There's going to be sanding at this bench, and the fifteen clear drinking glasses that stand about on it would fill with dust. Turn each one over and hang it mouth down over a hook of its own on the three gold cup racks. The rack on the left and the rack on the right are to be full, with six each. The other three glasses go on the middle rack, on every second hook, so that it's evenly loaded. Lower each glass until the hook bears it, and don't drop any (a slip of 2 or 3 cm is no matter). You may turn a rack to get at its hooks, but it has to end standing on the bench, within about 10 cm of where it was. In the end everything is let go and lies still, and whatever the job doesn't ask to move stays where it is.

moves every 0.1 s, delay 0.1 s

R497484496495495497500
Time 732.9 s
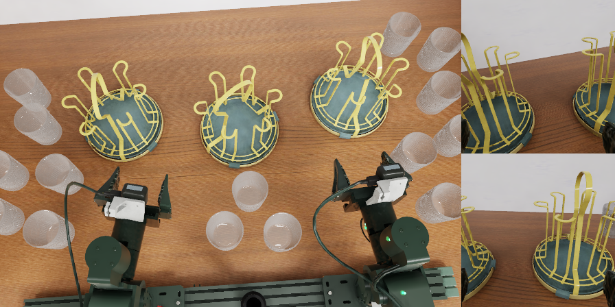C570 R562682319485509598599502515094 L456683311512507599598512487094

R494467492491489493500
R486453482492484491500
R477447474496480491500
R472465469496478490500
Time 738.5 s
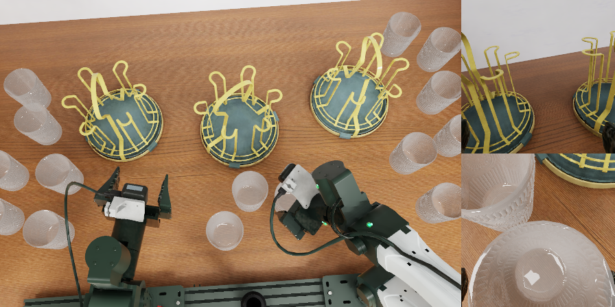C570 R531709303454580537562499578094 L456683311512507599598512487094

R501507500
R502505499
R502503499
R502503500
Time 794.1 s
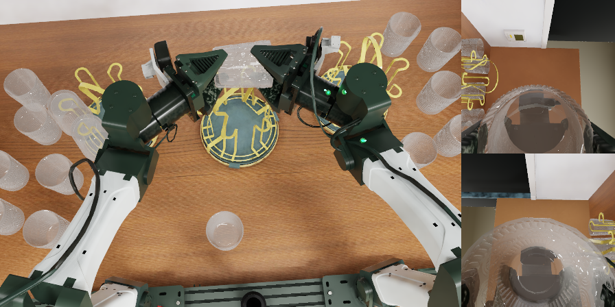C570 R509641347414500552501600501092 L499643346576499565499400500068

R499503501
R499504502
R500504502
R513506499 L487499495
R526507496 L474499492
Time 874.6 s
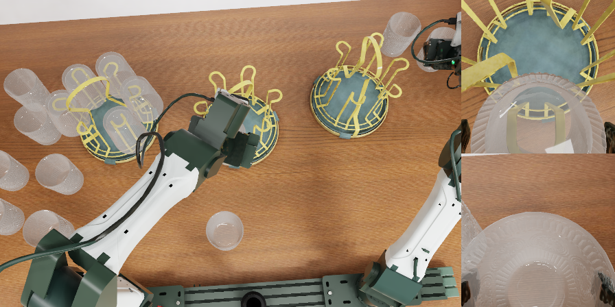C570 R631711403503565576600499497077 L497692333516585550595502467093

R498447499501500502490 L501452495504500494500
R497425500503500503490 L502441495506499490500
R499427504507500501490 L504452498506499491500
R498418506511499502490 L504464499505498488500
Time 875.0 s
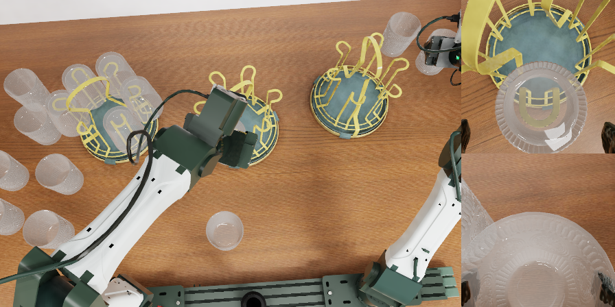C570 R629706401499571570600505496077 L496681330518584550594500467093

R494417500510499505490 L503473499502497486500
R494427500509499504490 L502479498501497488500
R493421501511499504490 L503477497501497487500
R494428500510499503490 L503479497501497489500
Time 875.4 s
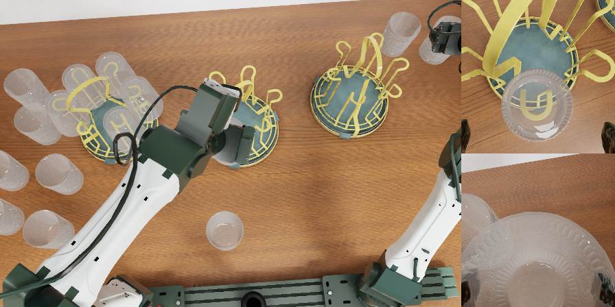C570 R628697401494571570599511497077 L496677330523583551595492469093

R490424496510499505490 L502477498501496487500
R487419493510499507490 L503475498501496485500
R489427493510499505490 L503477498502497488500
R488421493511499506490 L504476498502497487500
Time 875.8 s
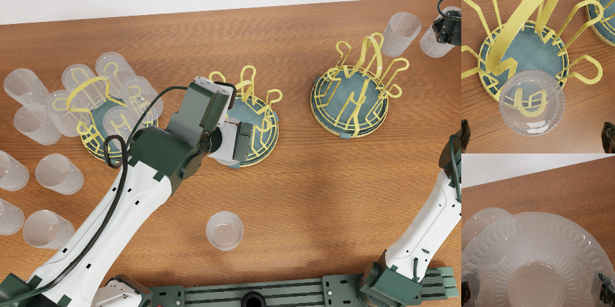C570 R624687401488570570598520497077 L496674329530581551595482473093

R490429493510499504490 L504479498502498488500
R484428490509499507490 L503478499502497486500
R479427486509499509490 L503476499501497485500
R473424482509499511490 L503477498501497483500
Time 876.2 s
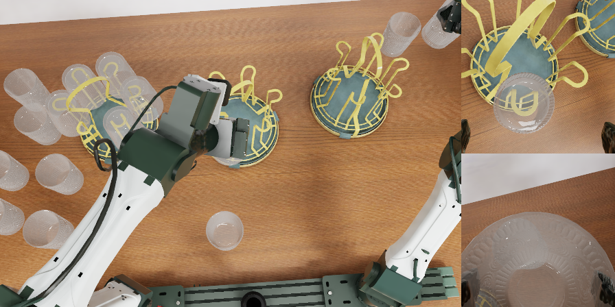C570 R621678399482570570596529496077 L496670329536577552593474475093

R478430486510499507490 L503481497501498487500
R483436489510499505490 L504485496501499490500
R478440486509499507490 L503487496499498489500
R469442480508498511490 L501485497499497487500
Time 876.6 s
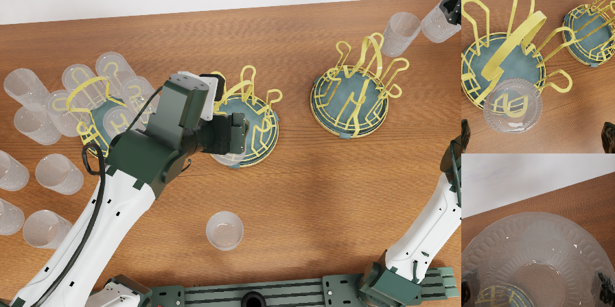C570 R618670397478567571593536496077 L497667329542574553591466477093

R460439475507498513490 L501482497500497484500
R463446477507498511490 L502485495500498487500
R458453477506497513490 L502486494499498487500
R456462475504497515490 L502486495499498486500
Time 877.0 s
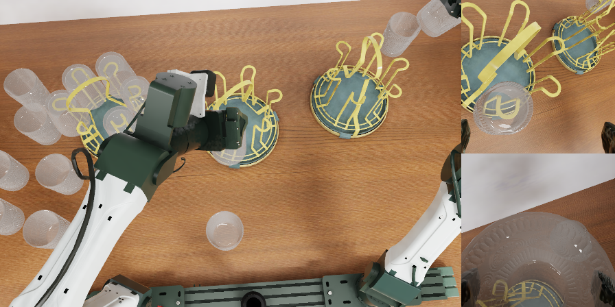C570 R610659393472562574589545496077 L497663330548569554587456480093

R452466472503497517490 L500484496499497484500
R460466476504497514490 L501486495499498487500
R458465475504497515490 L501486494499498486500
R457467473504497516490 L501486495499498485500
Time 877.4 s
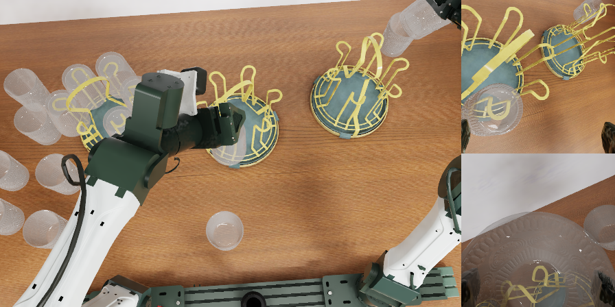C570 R600655388463557573582557496077 L496660330554564556582446483093

R451470469503497518490 L499484495499497484500
R458471473503497515490 L500486495499498487500
R458472472503497515490 L500487494498499487500
R457474471503498516490 L499487495498498486500
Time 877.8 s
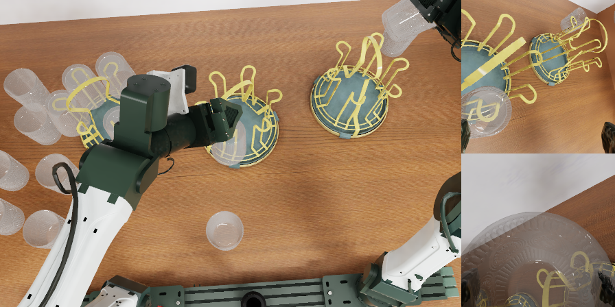C570 R589651383456551574574568498077 L496657330559557557576436486093

R452477467502497518490 L498486495499498485500
R459478471501497516490 L499487494499499487500
R460480470501497516490 L499488493498499487500
R459482470501498517490 L498488494498499486500
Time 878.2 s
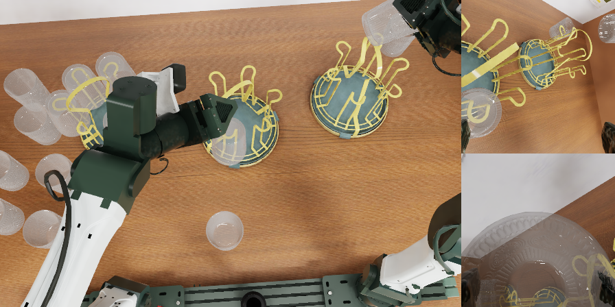C570 R578648377449543574563577499077 L494655330563550559568428489093

R453485466500497518490 L496487495499498485500
R461484470499497515490 L498488494499499487500
R462485470499497516490 L498489493498499487500
R462487470500498516490 L497489494498499486500
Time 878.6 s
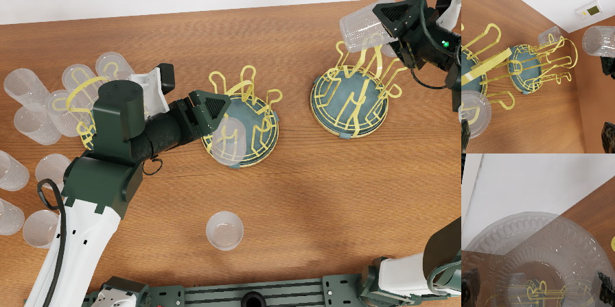C570 R566646371442535574552585500077 L493652330567543561560420491093

R457490466498498518490 L495488495498498485500
R465491471498498514490 L497490494498499487500
R467491472498499514490 L497490494498500487500
R467492473499500514490 L496489495498500486500
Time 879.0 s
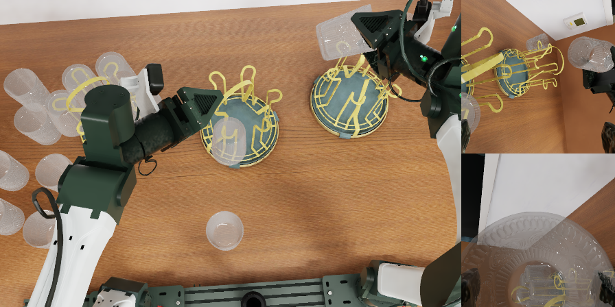C570 R553644365435525572538592502077 L491649331569534563549413493093

R461494470498500516490 L494488495498499485500
R471494475497501513490 L497491493498500488500
R473495477497502512490 L497491494497500487500
R472495478498503512490 L497489497498500486500
